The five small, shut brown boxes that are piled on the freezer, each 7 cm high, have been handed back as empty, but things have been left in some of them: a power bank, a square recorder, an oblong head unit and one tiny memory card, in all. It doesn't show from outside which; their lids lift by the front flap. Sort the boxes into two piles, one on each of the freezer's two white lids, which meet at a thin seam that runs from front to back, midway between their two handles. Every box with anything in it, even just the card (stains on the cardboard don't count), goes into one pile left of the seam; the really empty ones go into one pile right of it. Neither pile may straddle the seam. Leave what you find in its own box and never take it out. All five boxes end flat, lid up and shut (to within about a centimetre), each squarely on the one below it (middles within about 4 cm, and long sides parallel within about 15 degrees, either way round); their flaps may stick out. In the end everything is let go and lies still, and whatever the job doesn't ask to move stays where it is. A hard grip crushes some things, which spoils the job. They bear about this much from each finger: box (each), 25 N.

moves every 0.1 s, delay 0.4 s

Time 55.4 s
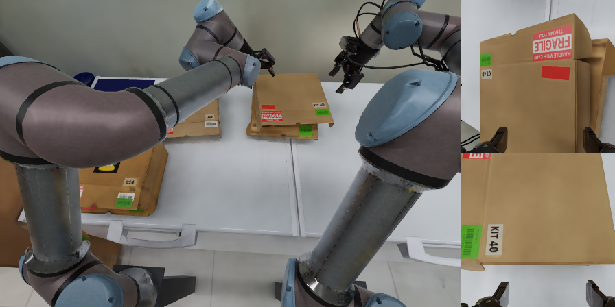C560 R596646411475597499496500600088 L529639408559581503419559496088

R488528499 L512534499
R483519499 L516523499
R486512499 L514514500
R489507499 L511508500
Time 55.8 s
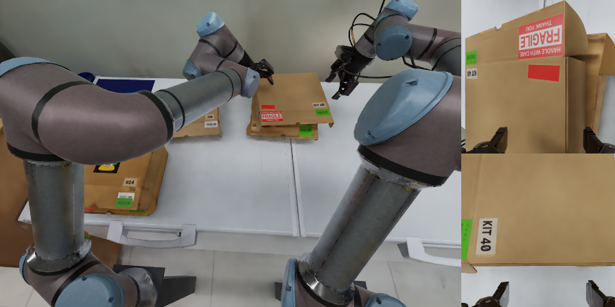C560 R595655411474597499495500600088 L530649407559581503419559496088

R493504499 L507503501
R496502500 L504500501
R497501500 L502500501
hold
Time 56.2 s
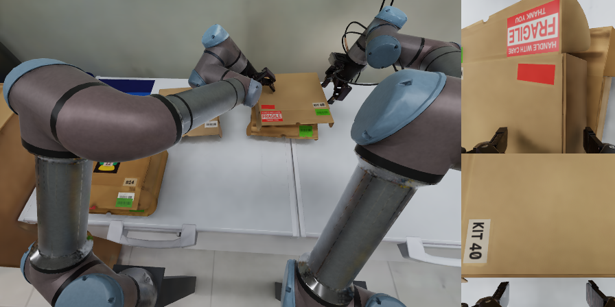C560 R592660411475597498495500600088 L533656407559581503419559496088

hold
hold
hold
L501499500
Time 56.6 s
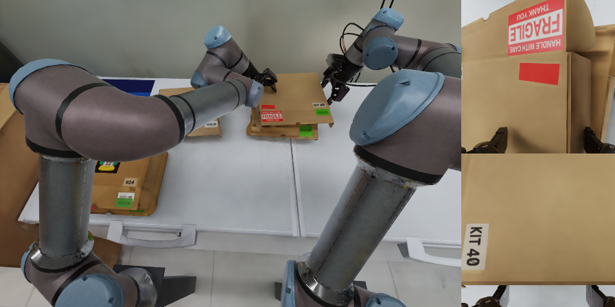C560 R591661410475597498495500600088 L534657407559581503419559496088

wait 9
R498500499
R498500499
R498499499 L501498499
R498498499 L501497499
R498493500 L501492499
R498488500 L501487499
R498480500 L501479499
R498472500 L501472499
R499470500 L501468499
R499469500 L501468499
R499476500 L501474499
R499483500 L501481499
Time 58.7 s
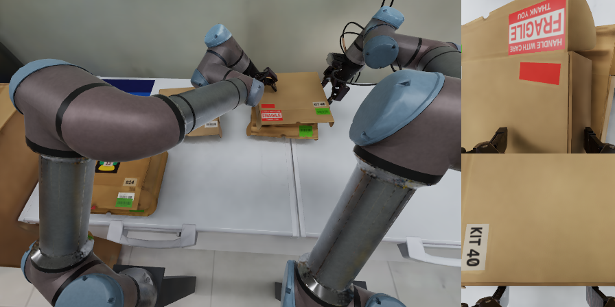C560 R591660410475597498495501600088 L534656408558581503419558495088

R499489500 L501487499
R499493500 L501491499
R499495500 L501493499
R499496500 L502494499
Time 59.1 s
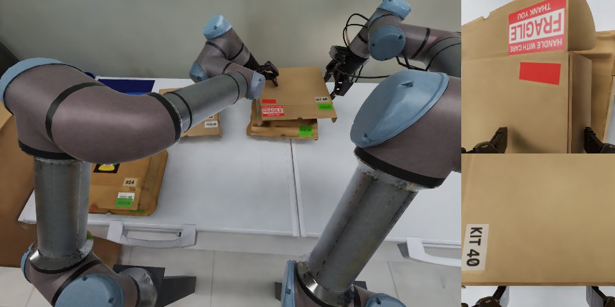C560 R591653410475597498495501600088 L534650408558581503419558495088

R499496500 L502494499
R499496500 L501494499
R501491496 L504490495
R503487491 L506485491
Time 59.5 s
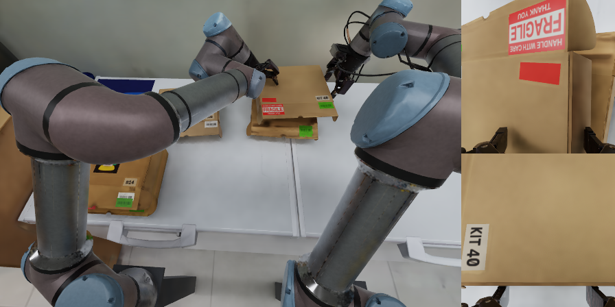C560 R591652410475597498495501600088 L534648408558581503419558495088

R513484475501501501500 L516482475
R521484459 L524482461500502500500
R530487443 L533485445
R537489432500502501500 L539487434
R541493424 L544491427500503499500
R544495419 L546493422
R545497417500502500500 L547494420
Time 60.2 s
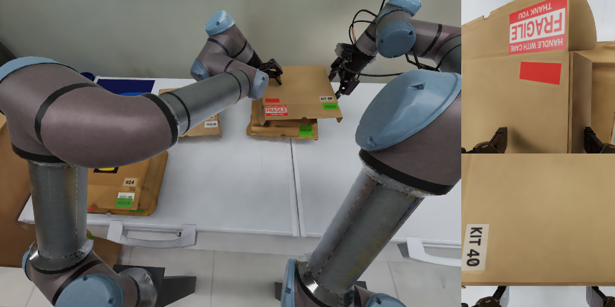C560 R594649405475597499496500600088 L537645403558581503419558495088

R545498416 L547495419500503499500
R545498416500502500500 L547496419
R545499415 L547496419
R546499415500502500500 L547496419501503500500
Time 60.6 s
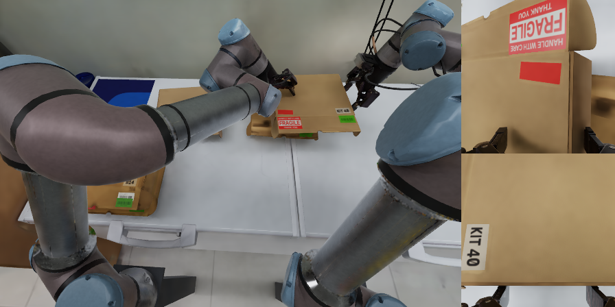C560 R604647389474597499497500600088 L548644387558581502419558497088

R546499415 L547496419
R545501415500502500500 L547498419
R545504416500502500500 L547501419500503499500
R542513420500503500500 L544510425
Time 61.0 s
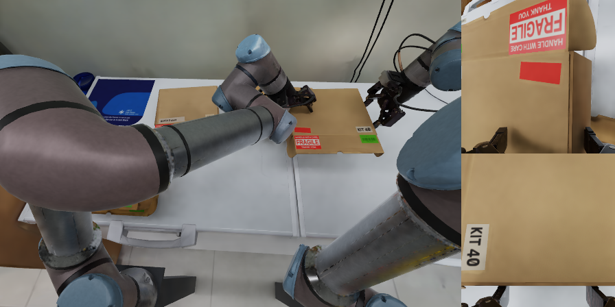C560 R616647369475597499499500600088 L559644368558581501419558498088

R540521425 L541518430500503499500
R531532440 L532529444
R523541454500502501500 L524538457
R514553469 L515553473500502500500
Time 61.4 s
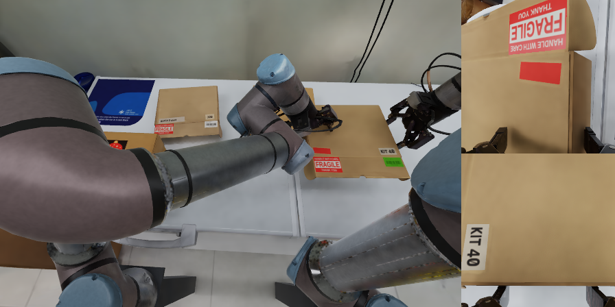C560 R628647349475597500501500600088 L571644349558582500418558500088

R507563481500502501500 L509563484
R503560488 L505559492500502500500
R500554493 L502553496
R499543496 L500542498
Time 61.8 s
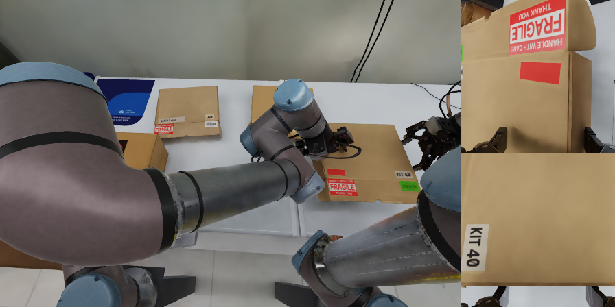C560 R637654334475597501503500600088 L580650335558581499419558501088

R499535497 L500534498
R499530498 L499528498
R499527498 L499525499
R499519499 L499518499
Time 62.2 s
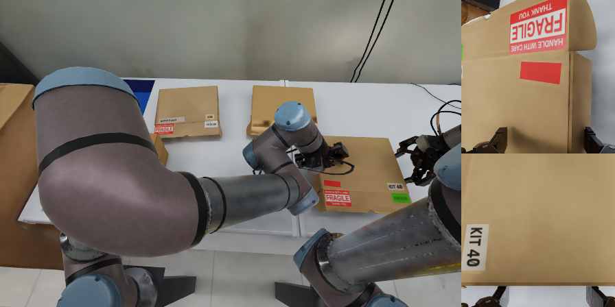C560 R639668331475597501504500600088 L582664333558581498419558502088

R499513499 L499512499
R499507499 L499506499
R499504499 L499503499
R499502499
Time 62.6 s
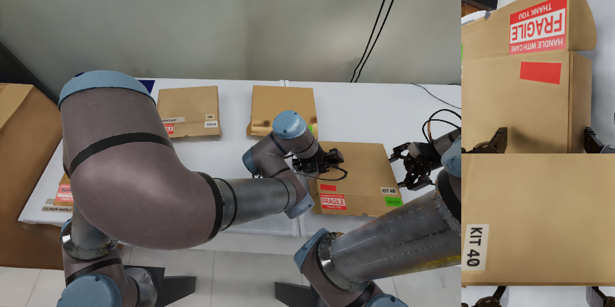C560 R639676330475597501504500600088 L582672332558581498419558503088

hold
hold
hold
R506497499 L493496500
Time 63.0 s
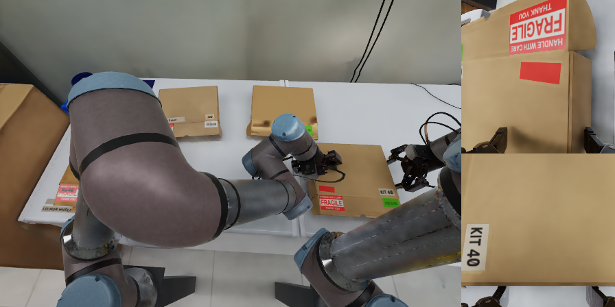C560 R639678330475597501504500600088 L582674332558581498419558503088

R513494498 L486493500
R516478498 L483478500
R519462499 L482462502
R515453503501498500500 L482455504500498499500
R512448507503496500500 L482451506501495499500
R505453521506489501500 L477459513502487498500
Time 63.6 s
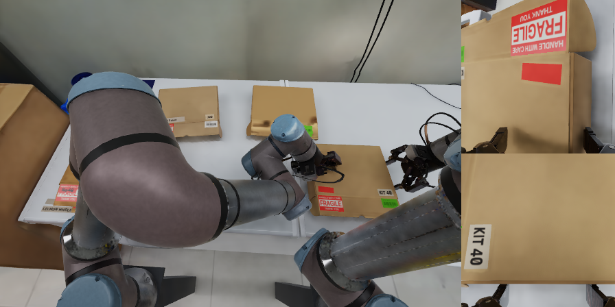C560 R639678330474597501504500600088 L581674332558581498419558503088

R500460533510483503500 L472468520503479497500
R494469548514474504500 L466480528503470496500
R489476560517468505500 L462489534504464495500
R486483568519464506500 L460496537504459494500
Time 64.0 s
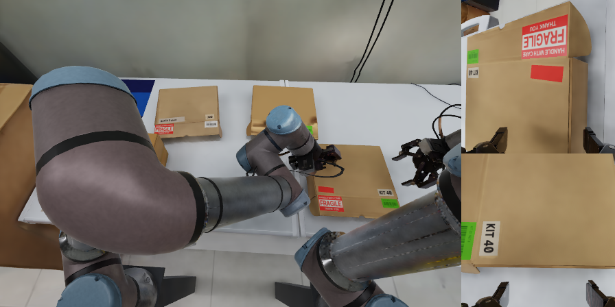C560 R642669330474596501503500600088 L577665333559581499419559502088

R484486572520461506500 L459500538505457494500
R484488574520460507500 L458502539505456494500
R483489575520459507500 L457503540505456493500
R483490576521459507500 L456503540506455493500
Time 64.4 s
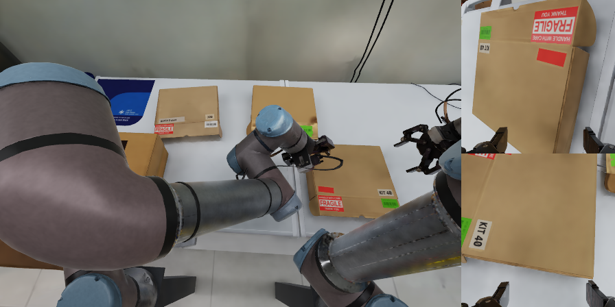C560 R641661341470595505484489598088 L570659339559579514422561486088

R483490576521459507500 L456504540506455493500
R483490576521459507500 L455505539506455494500
R483490576521459507500 L455506539505455494500
R482490575521460507500 L455507538505456494500
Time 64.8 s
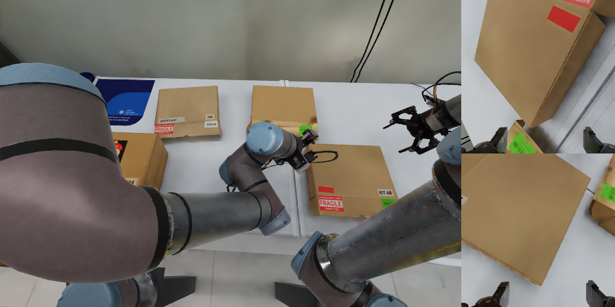C560 R637658358462592509454472585088 L560660348553575538435566462088

R482490575521460507500 L455507538505456494500
R483491570520462506500 L458507535505459495500
R485491566519464506500 L461506533505461495500
R488493553515471505500 L469504527504469496500
